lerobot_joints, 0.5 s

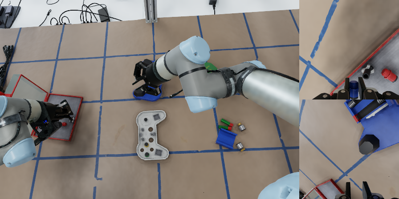R joints 106 -66 107 -151 -58 70, 547 61 140, 14 59 -80, -73 -49 -48, 21. L joints -65 -97 -138 -25 70 171, 473 349 64, 29 -24 -93, -48 80 -36, 16. Camera 171 -12 823, 42 4 -91, -3 -100 -6
{"right_j1.pos": 105.6, "right_j2.pos": -66.1, "right_j3.pos": 107.1, "right_j4.pos": -150.8, "right_j5.pos": -57.7, "right_j6.pos": 69.9, "right_grip.pos": 24, "left_j1.pos": -64.7, "left_j2.pos": -96.6, "left_j3.pos": -137.8, "left_j4.pos": -25.2, "left_j5.pos": 70.4, "left_j6.pos": 171.0, "left_grip.pos": 19}

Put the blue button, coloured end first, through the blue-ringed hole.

{"right_j1.pos": 105.6, "right_j2.pos": -66.1, "right_j3.pos": 107.1, "right_j4.pos": -150.8, "right_j5.pos": -57.7, "right_j6.pos": 69.9, "right_grip.pos": 24, "left_j1.pos": -75.9, "left_j2.pos": -111.1, "left_j3.pos": -137.2, "left_j4.pos": 10.7, "left_j5.pos": 62.0, "left_j6.pos": 201.3, "left_grip.pos": 0}
